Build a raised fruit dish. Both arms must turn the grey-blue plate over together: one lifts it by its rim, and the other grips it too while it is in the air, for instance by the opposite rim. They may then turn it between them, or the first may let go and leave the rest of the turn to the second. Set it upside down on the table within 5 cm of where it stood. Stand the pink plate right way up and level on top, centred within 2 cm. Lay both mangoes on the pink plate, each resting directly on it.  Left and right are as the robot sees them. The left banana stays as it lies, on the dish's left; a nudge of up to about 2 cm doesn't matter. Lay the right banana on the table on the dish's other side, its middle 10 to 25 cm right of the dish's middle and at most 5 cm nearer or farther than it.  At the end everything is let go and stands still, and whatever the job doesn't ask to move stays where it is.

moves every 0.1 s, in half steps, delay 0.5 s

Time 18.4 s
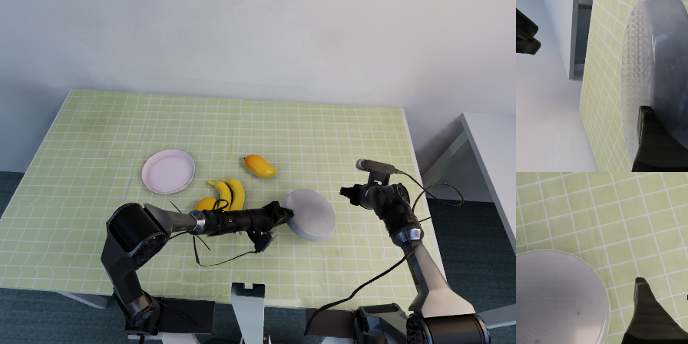C557 R573690354509587548597503476032 L525709347589538525465593486022

R502498494 L502498502
R502498494 L502496504
R502498494 L502496504
R502498496
hold
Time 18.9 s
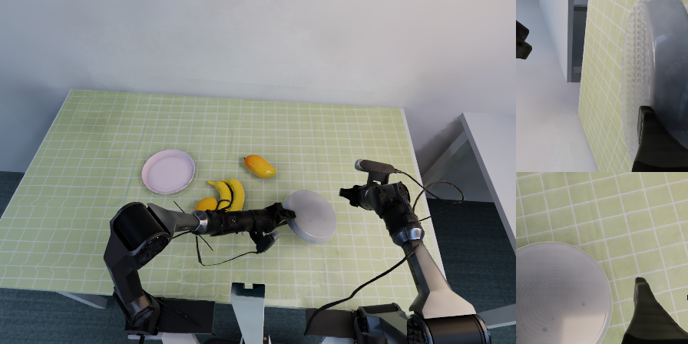C557 R572689352509588546597502477032 L526710347589539524463592488022

hold
hold
hold
hold
L499512488
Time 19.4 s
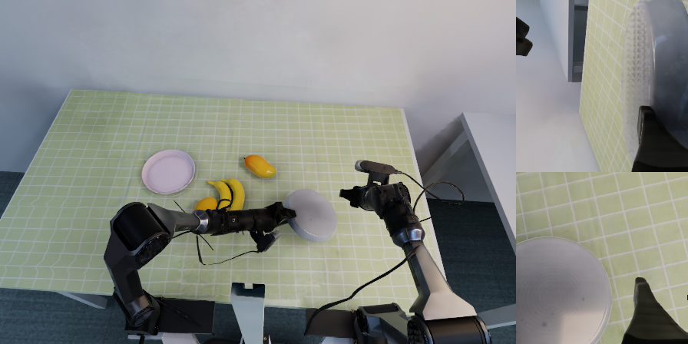C557 R572689351509589545597502477032 L526710347589539525463592488022

L498522478
L496534472
L494544470
L491548481497500510514
L487548487493500519500
L485548493492498525500
L483552493490498529493
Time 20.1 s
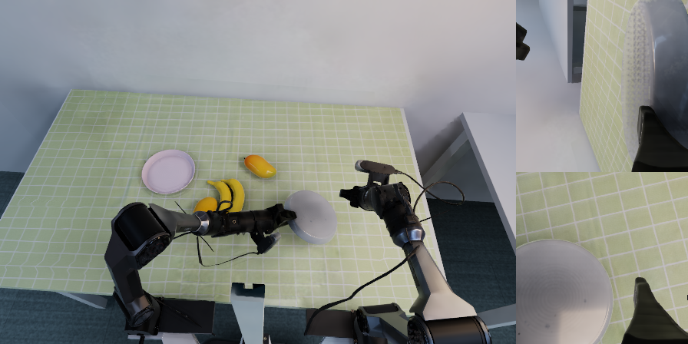C557 R572689351509589545597502477032 L527711346589539525462592489022

L488550495490500531500
L490550495490500531500
L492550497490500531511
L490554497488498533511
L475544494492498525512
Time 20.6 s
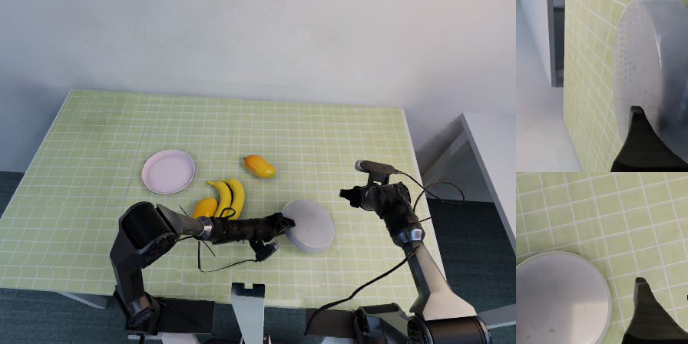C557 R572689351509589545597502477032 L525719342585548524454588487033

L465524490495498514507
L455512487496500506506
L445506486
L447476488
L451450487
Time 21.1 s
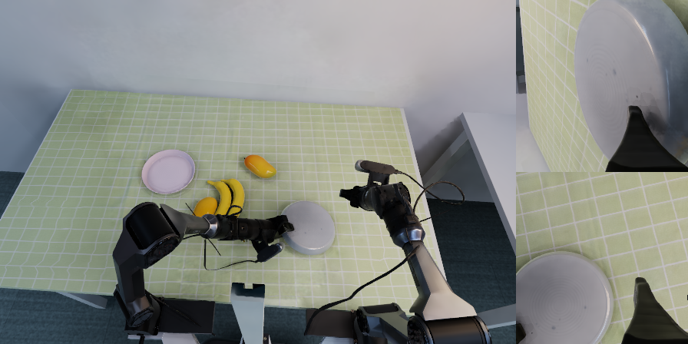C557 R572689351509589545597502477032 L524727342574564521439577483039

L465456490
L461462511500490504500
L452466533504482504500
L451470538504480504500
L449478552504476504500
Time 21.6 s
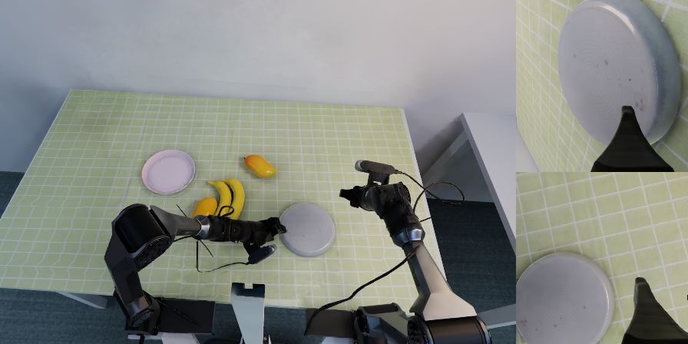C557 R572689351509589545597502477032 L517725340572566520436575482046

L446488562506474506500
L450494560506474506500
L446492566506472506500
L443488570506470504500
L448486564506472504500
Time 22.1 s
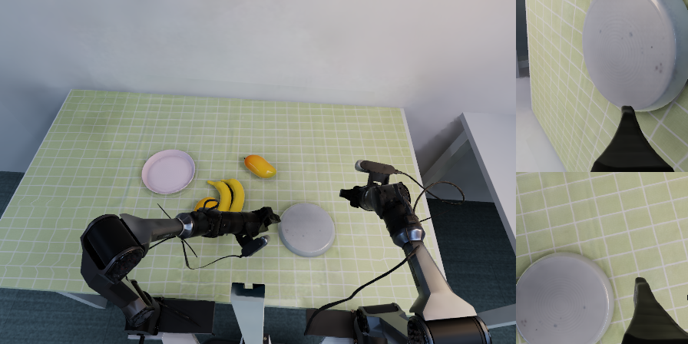C557 R572689351509589545597502477032 L512714344572564527439577481046

R486504505498498502500 L442486566506470506500
R470510508498496502500 L437488567506468506500
R467512510 L440490558504472506500
R451522515494494502500 L432492555504472506495
R435528523494492502500 L428492553502470506495
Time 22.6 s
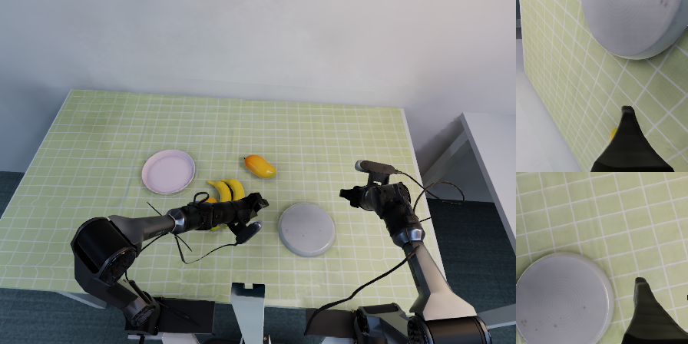C557 R572689351509589545597502477032 L503711356565564541441577474046

R433528523494492502500 L431492549502470506500
R430530525494494502506 L427494547500470506500
R424530527496492504506 L421496546498468506500
R428528527496492504500 L425498539498470506500
R426528525496492504500 L420500536497470508500
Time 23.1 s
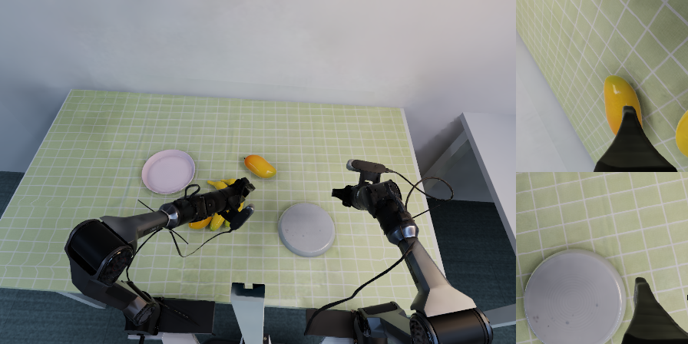C557 R566690353507589544598502480032 L492709368555564554444576467043

R422530528496492504500 L416502532497470508500
R428528525496492504500 L420504528496472506500
R426530525496492504505 L415506522492470507500
R424530525496492504505 L409508518490468507500
R428530525496492502500 L413508516490470507500
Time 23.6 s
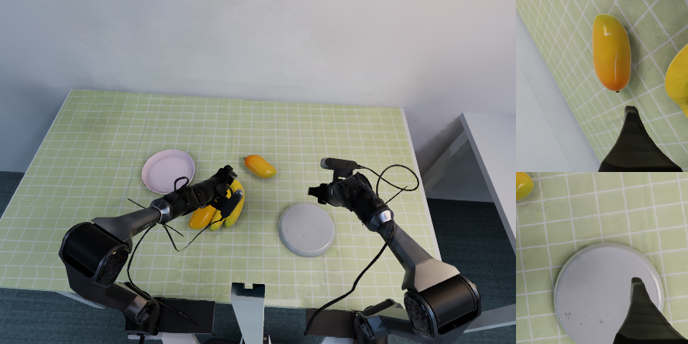C557 R551696357502591540599504486037 L479707377541565564449574457042

R424530525496492502500 L410512508488470507494
R422530526496490504500 L408514502486470505494
R427530523496492504500 L412516500486470505500
R425532521496492504505 L411520492482470503500
R419534522494492504505 L411522486480470501500
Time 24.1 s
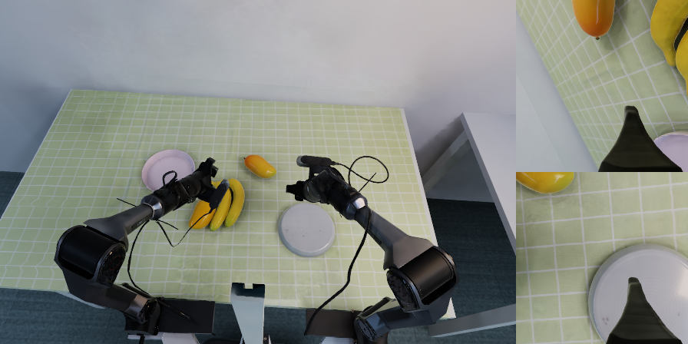C557 R536701361498593537600505492041 L463708382526569568455571446042

R423532519494492506500 L419520482480472501500
R421532518492492507500 L422524473478474500500
R419534518492492507500 L426526469476474496500
R425532515492492505500 L432524469478476496500
R431534511490492503505 L441524464477478494495
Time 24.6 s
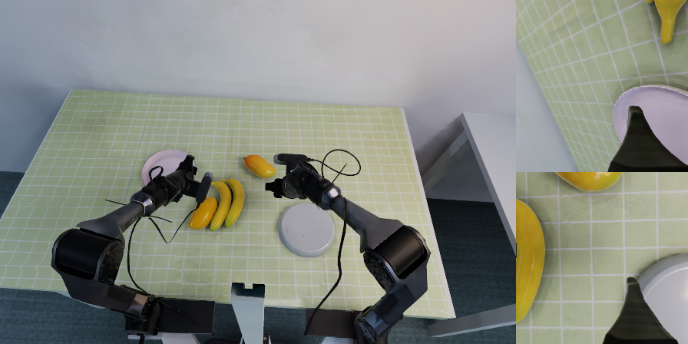C557 R522706366495593535600506498045 L447710383510575565465564432036

R438532508490492501505 L453524463479480491495
R446530506492492501500 L461522465481484491500
R456526503492492501500 L470520468483488493500
R466522502494494500500 L476518472486490495500
R472520500494496500500 L480516473488492495500
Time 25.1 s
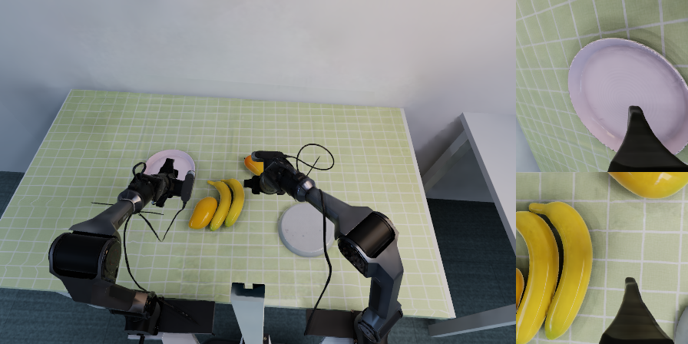C557 R506711371490594533599510503047 L432714379501583555479554419035

R476518500494496500500 L484516475488492495500
R480518497494496500500 L486514477490494495500
R482516497494496500500 L488514477490494497500
R482516497494496500500 L488516477490494497500
R482516497494496500500 L488516477490494497500
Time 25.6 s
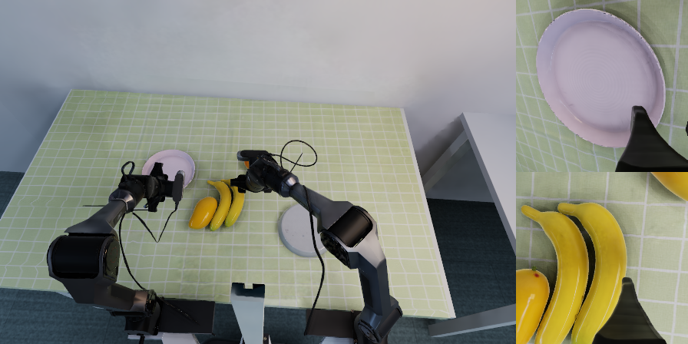C557 R496714374487594530599511507050 L426717375500588548490547413032

R484516495494496500500 L490514477490496497500
R490514495 L495514480492498497500
R495512492 L497512482492498499500
R497512492 L497512484494498498500
R498510494 L497512484494498498500
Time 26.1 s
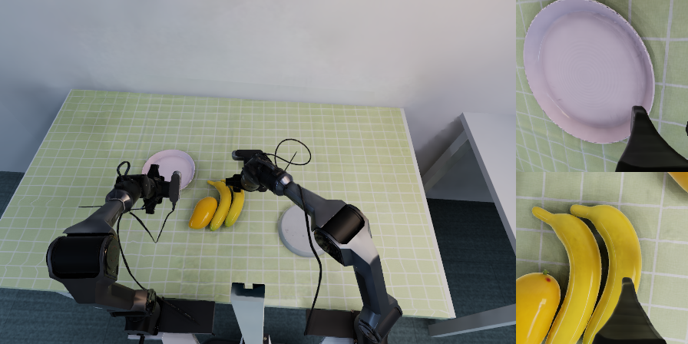C557 R492716375486595529599512508050 L424718373500590544494544411032

R498510494 L497512484494498498500
R498510494 L497510486
R500506496 L499508490
L500504494
hold
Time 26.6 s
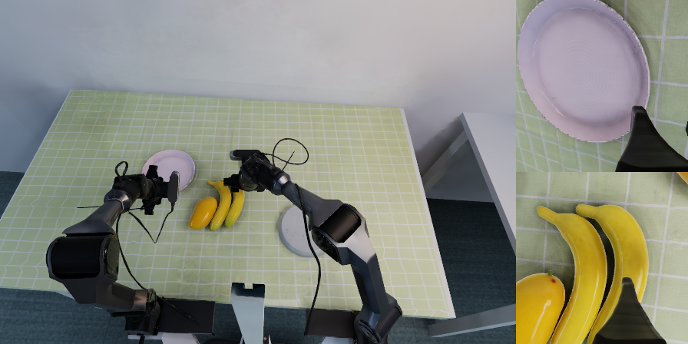C557 R491716375486595528599512509050 L423718372501590543495543410032

hold
hold
hold
R490518505500498500500 L499516514500500500494
R481538509502496500500 L498532528500500500494
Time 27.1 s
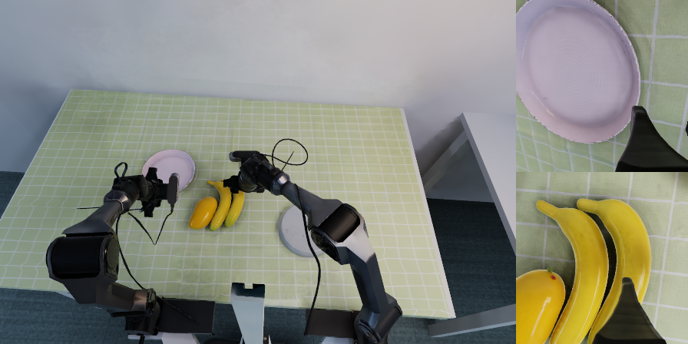C557 R491717375486595527599512509050 L423720370501591541496541409032

R475556518 L499550540502500500495
R470564524504496502500 L498558550
R474556526 L498554550
R480548525504498502500 L499548546
R485526521504498502460 L500528534506500502476
R489508517506498504460 L500510524504500502476
R493494513506498504464 L501500516504500500489
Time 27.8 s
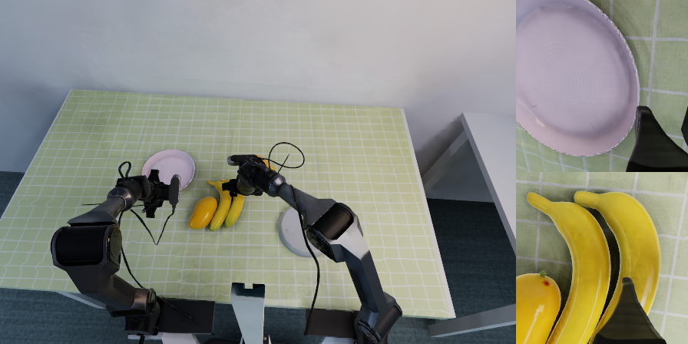C557 R489725375487596525599511510050 L423726372502592539496539408025

R495494510504498504466 L501502510
R497496508504498502467 L501502508
R496496506504500502467 L501500508
R496478506 L501484508
R498462504 L500468506
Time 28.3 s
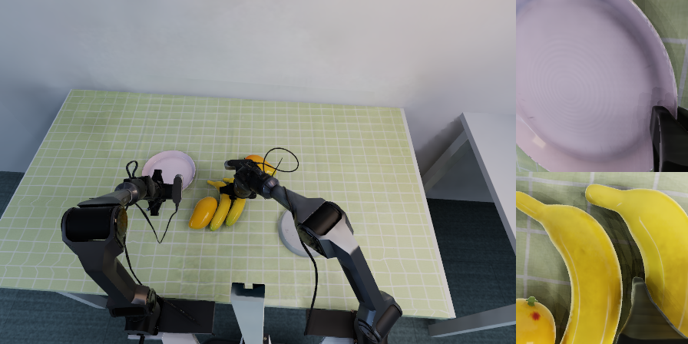C557 R486733377486596525599511511035 L422733377501591540497540409004

R508436501 L500442504
R520410497 L500416504
R528412492 L498414506
R531424490 L498424504
R526454494 L498452502
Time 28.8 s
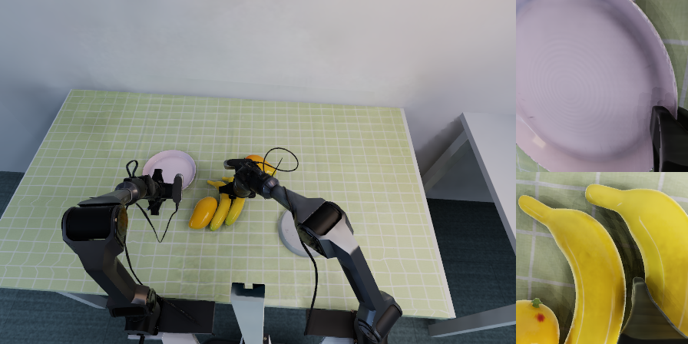C557 R486732378485596526599512512035 L422733378502592540497540408004

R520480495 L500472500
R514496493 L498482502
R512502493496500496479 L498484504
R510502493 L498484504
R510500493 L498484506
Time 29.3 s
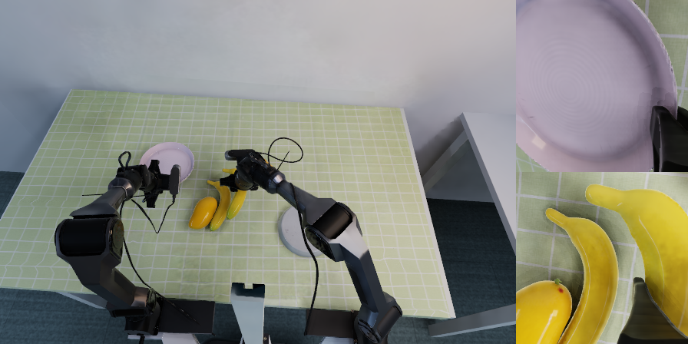C557 R488718378484595528598512513035 L423721379502592540496540408004

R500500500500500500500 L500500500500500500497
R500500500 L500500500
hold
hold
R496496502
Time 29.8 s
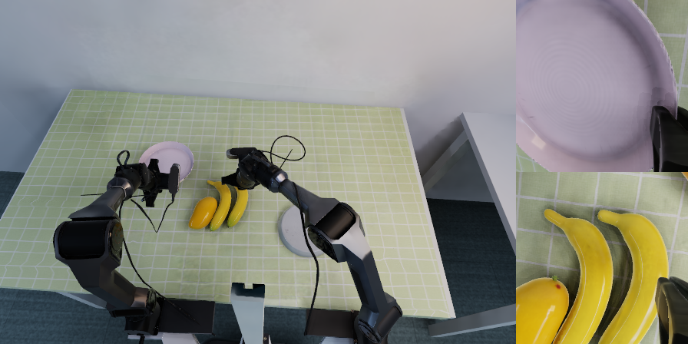C557 R489717378485595528598512513000 L423720378502592539496539408004

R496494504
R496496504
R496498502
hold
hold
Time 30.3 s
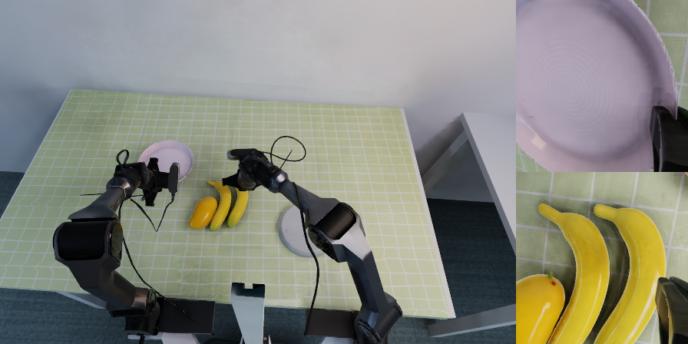C557 R490718377486595527599511513000 L423719378502592540496540408004

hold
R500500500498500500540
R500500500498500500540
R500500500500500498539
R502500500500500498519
